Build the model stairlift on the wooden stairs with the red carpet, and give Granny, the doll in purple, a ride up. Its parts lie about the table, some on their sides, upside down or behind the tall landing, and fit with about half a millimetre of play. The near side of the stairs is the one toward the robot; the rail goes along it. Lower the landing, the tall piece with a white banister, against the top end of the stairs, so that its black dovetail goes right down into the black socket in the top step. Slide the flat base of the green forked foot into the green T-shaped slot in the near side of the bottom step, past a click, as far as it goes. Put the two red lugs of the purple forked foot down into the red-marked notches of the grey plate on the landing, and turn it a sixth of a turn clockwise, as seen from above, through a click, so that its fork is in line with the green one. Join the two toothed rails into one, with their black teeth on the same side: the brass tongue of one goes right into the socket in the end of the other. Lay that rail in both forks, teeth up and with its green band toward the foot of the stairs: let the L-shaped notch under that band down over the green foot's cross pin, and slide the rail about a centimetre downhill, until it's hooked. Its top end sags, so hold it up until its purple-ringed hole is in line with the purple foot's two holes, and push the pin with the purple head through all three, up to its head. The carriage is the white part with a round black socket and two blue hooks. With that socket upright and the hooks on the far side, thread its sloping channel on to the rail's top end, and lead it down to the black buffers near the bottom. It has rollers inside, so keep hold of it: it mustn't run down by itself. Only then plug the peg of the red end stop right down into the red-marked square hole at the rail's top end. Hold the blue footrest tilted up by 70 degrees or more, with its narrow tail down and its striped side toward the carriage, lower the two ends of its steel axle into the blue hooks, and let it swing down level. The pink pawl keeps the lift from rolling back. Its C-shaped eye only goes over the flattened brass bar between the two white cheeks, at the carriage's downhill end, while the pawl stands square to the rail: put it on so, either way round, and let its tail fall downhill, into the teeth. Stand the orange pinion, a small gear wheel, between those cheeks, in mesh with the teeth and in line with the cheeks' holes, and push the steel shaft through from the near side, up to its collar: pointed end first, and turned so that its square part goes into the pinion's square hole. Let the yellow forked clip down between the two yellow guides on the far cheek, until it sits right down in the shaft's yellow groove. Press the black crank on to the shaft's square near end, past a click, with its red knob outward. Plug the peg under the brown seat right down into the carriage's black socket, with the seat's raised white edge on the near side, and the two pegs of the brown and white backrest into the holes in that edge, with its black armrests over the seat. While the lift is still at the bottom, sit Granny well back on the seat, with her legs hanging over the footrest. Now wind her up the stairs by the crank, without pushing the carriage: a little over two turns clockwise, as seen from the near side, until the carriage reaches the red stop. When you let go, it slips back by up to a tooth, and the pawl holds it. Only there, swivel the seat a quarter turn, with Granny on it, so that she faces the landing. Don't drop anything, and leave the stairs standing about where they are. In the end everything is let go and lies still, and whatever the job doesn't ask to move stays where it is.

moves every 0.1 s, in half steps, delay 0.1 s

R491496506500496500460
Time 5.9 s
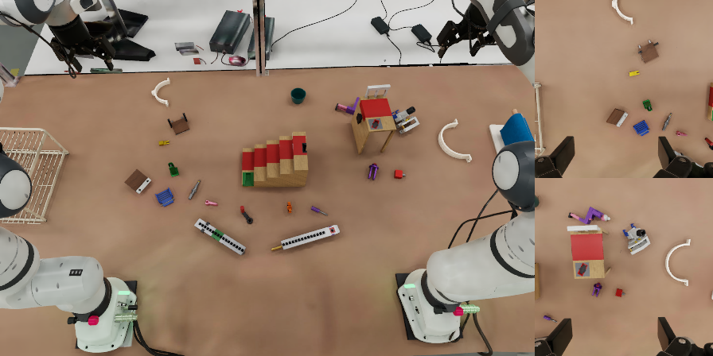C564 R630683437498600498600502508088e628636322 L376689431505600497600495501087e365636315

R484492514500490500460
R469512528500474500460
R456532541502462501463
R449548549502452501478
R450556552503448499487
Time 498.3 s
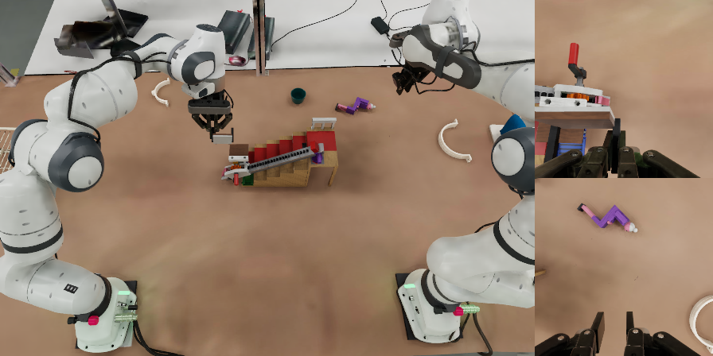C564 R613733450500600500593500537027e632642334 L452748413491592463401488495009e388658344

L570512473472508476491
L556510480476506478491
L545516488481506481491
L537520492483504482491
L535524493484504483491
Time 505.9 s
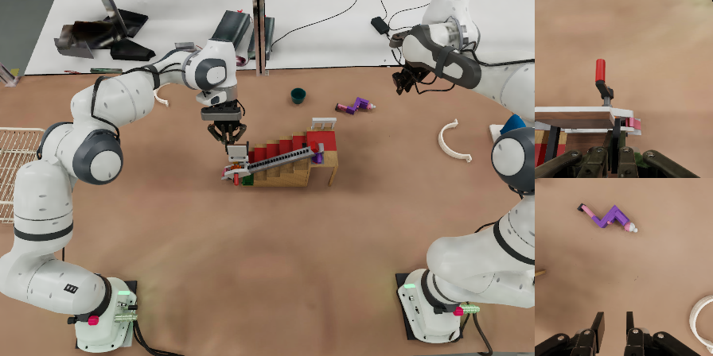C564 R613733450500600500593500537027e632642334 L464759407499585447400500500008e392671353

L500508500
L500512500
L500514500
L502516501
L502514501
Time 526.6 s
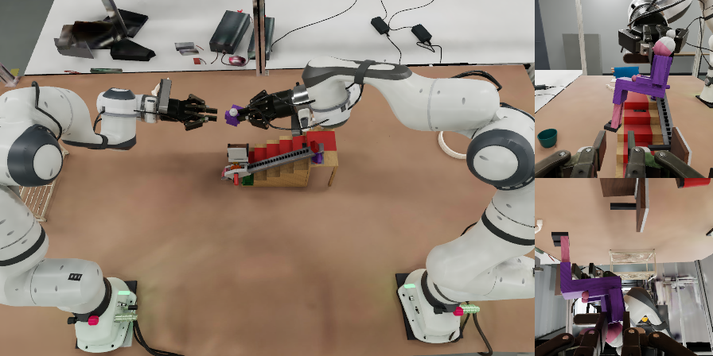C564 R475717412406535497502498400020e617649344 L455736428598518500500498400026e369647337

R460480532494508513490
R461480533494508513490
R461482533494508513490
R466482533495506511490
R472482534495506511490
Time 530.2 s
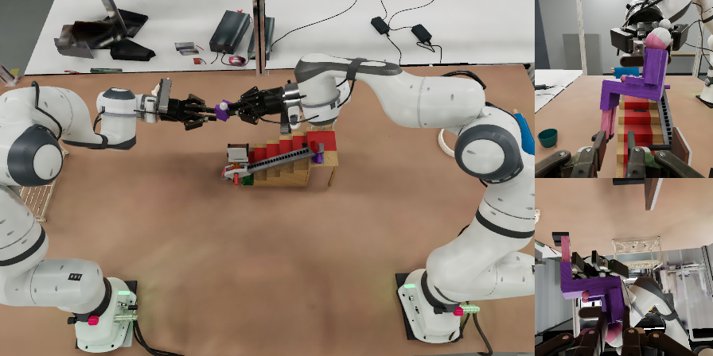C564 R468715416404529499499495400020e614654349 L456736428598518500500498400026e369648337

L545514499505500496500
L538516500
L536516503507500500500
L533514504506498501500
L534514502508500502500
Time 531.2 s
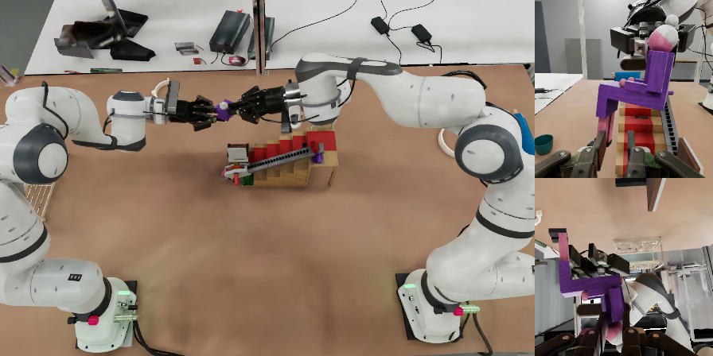C564 R468715417404529500499495400020e614654349 L462738429599515500501496400026e370650340

R494498494 L534512497508502502500
R496498495 L532510498508502502500
R496500495 L529510499508500502500
R496500495 L526510499508500502500
L523510500508500502500
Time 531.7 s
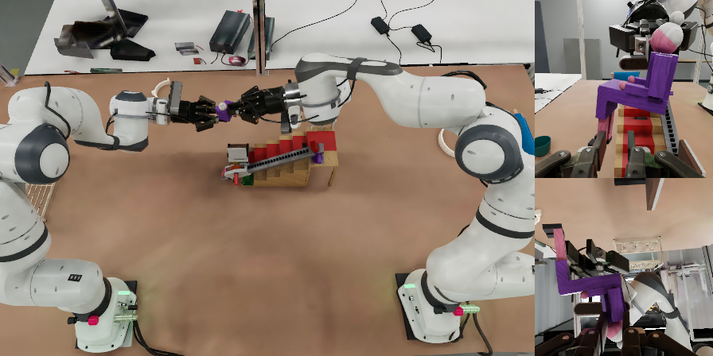C564 R468715416404529499499495400020e614654349 L464738428599514500500496400026e371650340

L523510500508500502500
R501504505 L520508498505500503500
R503506507 L515506498
R503504507 L511504497
R503504507 L507502497
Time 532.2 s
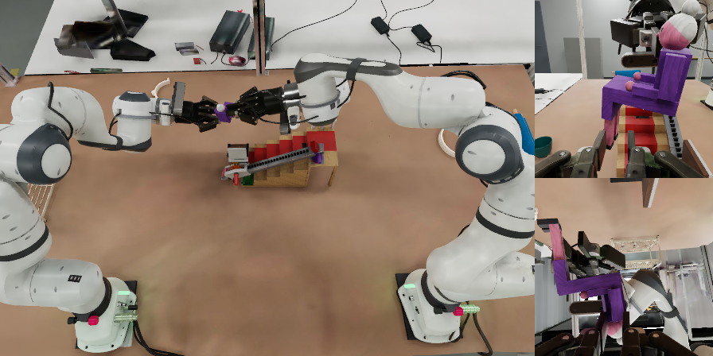C564 R467715415404528499500495400020e614654349 L467739428599516501501499400026e372650340

R505504508
R503504507
R503504507
R503504507
R503504507
R503504507
R503504507
R501504505
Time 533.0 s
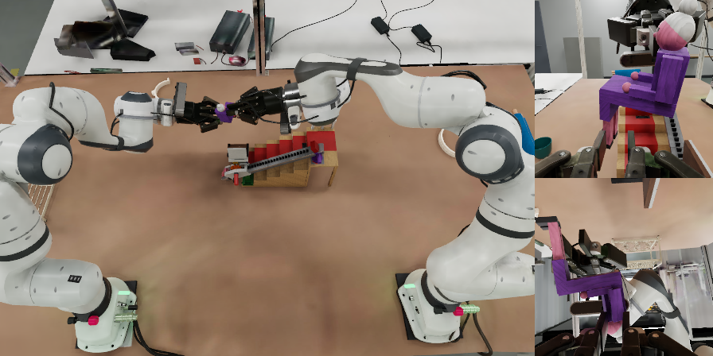C564 R468715416404528499500495400019e614654349 L467739428599516501501499400026e372650340

L496500500
L495500501
L495500501
L495500501
L495500501
L495500501
L495500501
L495500501
L496500500
hold
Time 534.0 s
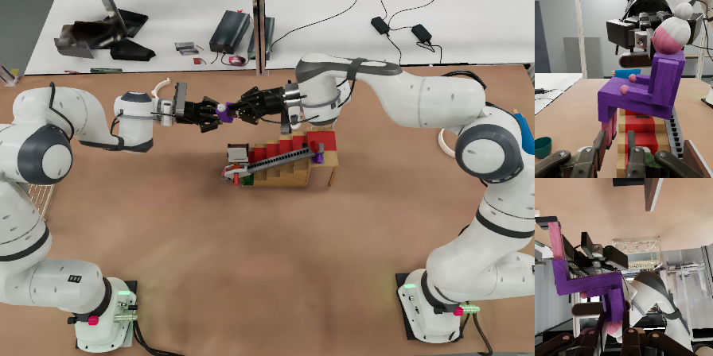C564 R468715416404529499499495400019e614654349 L467739428599516501501499400026e372650340

hold
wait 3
L499498497500502500474
L499498497500502500474
L498498499500500500474
L498500499500500500489
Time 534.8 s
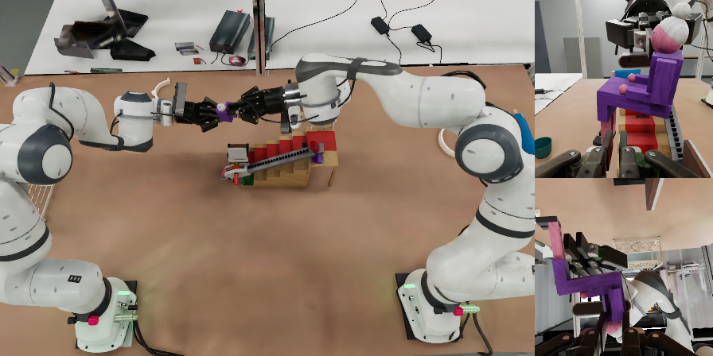C564 R468715416404528499499495400019e614655349 L467739428599516501501499400000e372650340

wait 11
L489498498
L481496496
L480496497
L480496495
L481496493
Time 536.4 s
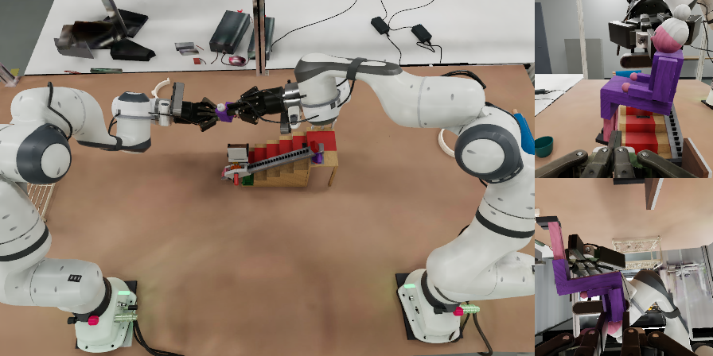C564 R468715416404528499500495400019e614655350 L465739429599515501501499400000e371650340

L479494492
L477494491
L476492490
L480492490
L486490489
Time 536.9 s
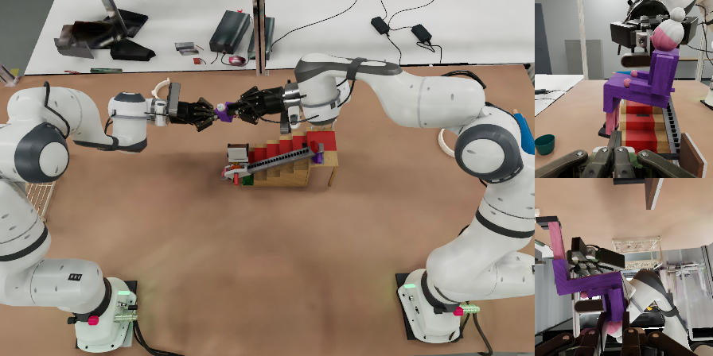C564 R468715416404528499500495400019e614655350 L462739429599514501501499400000e370650341

L493490489
L496490488
L495492490
L495492490
L496492491
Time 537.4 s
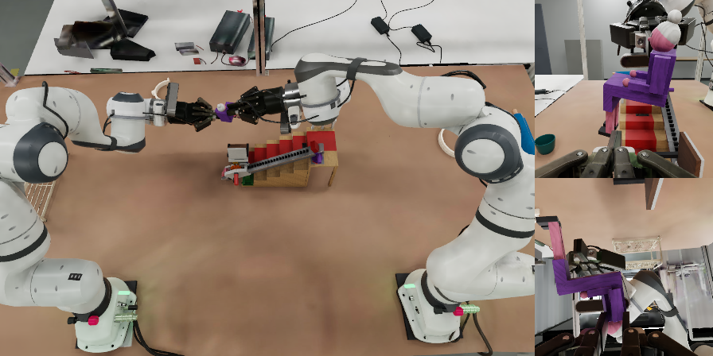C564 R468715416404528499500495400019e614655350 L461739429599515501501499400000e369650340

L497494493
L499498497
hold
L502504501
L503506502
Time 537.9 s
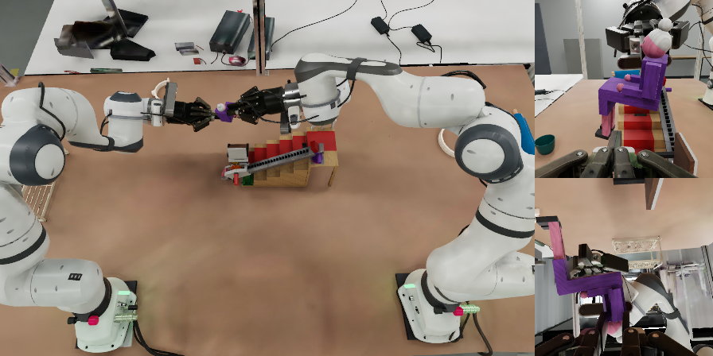C564 R468715416404528499500495400019e614655350 L460738427599516501501500400000e369648338

L503504502
L505504503
L504504505
L502504504
L501502505
L501502505
L504500512503510495532
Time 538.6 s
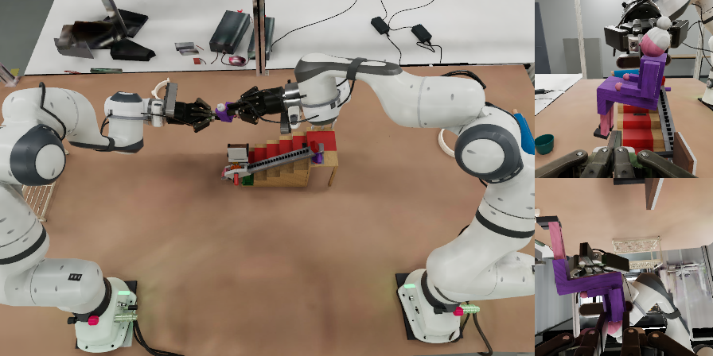C564 R468715416404528499499495400019e614655350 L460738427599516500500500400000e369649339

L507500519506518490532
L512496526510528483532
L513500536512534477520
L513504541511534474507
L512508542511532474500
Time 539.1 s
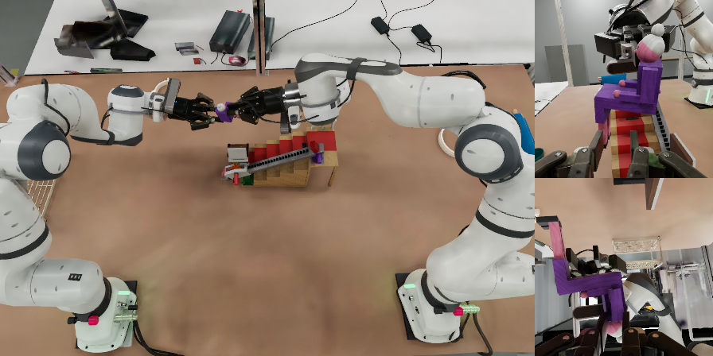C564 R468715416404528499499495400019e614655350 L462736427599512488488505401032e369653343

L513508536509524477500
L514504527507518481500
L520500517507512485500
L527496505505508489500
L533494499503504490500
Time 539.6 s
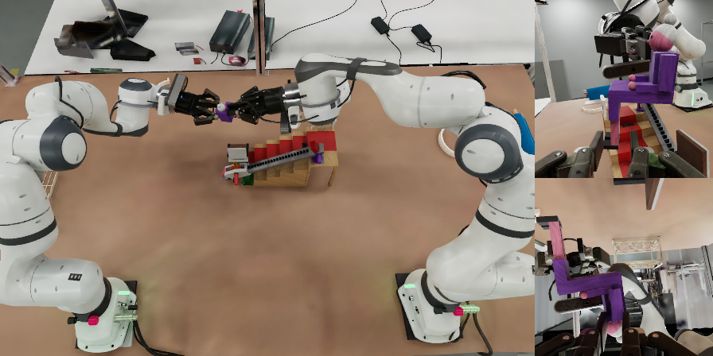C564 R468715416404528499499495400019e614655350 L465738432597505477476509403032e370664353

L531494495504504493500
L525496501504502493500
L520500505504500493500
L519500507504498493500
L515500509504498493500
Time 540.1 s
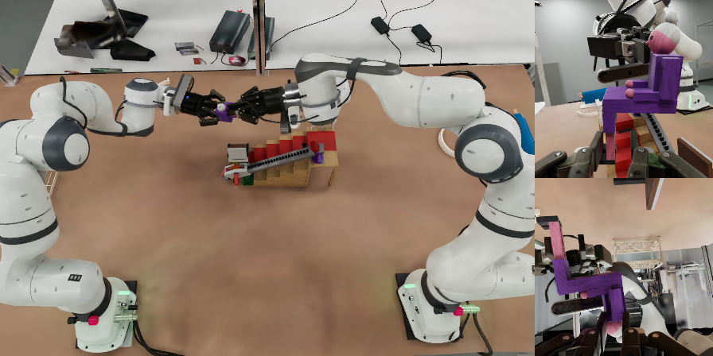C564 R468715416404528499499495400019e614655350 L470737429596504474474509404032e371665354

L517500510504498493500
L517500510502498492500
L515502509502498492500
L514502511502498492500
L511502513502496492500
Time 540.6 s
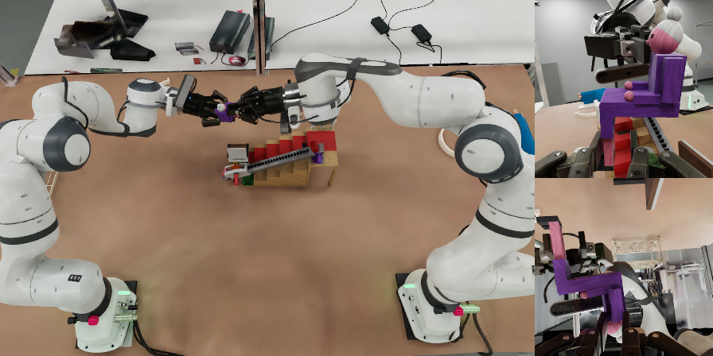C564 R468715416404528499499495400019e614655350 L472737428596504473473509404032e372665354

L510500515502496492500
L507498516502496492500
L507498516502496492500
L507498516502496492500
L507498516502496492500
L505498515502496492500
L502498513501498494500
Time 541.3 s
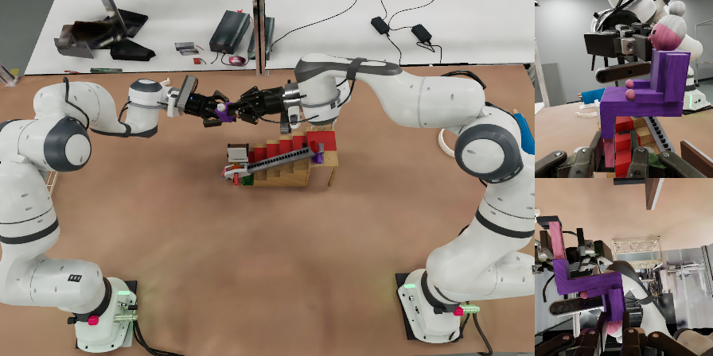C564 R468715416404528499499495400019e614655350 L473738429596504474474510404032e372665354

L499498509
L496496507
L496494502
L497494498
L498496496
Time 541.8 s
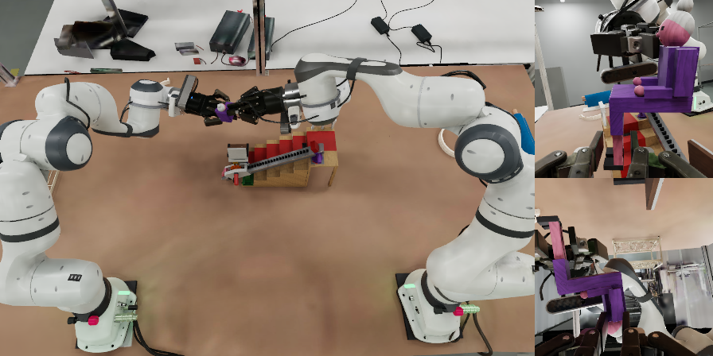C564 R468715416404528499499495400019e614655350 L473738431597502475475511404032e371667355

L499496495
L499498495
L499498495
L499498495
L499498495
L499498495
L498500496
L499500497
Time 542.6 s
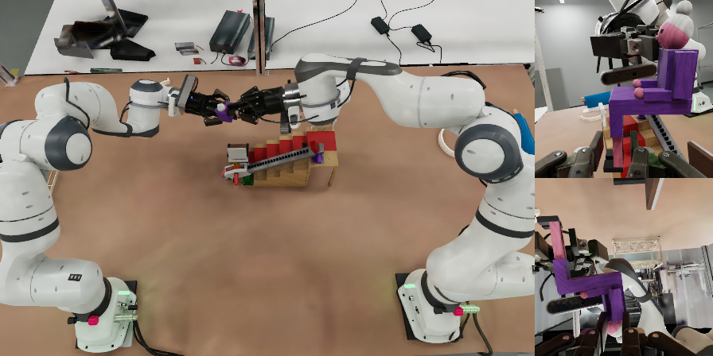C564 R468715416404528499499495400019e614655350 L473737431597501475475511404032e371667355

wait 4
L499500495500500500468
L498500492500500500468
L498500492500500500468
L497500493500500500483
L498500496502500501490
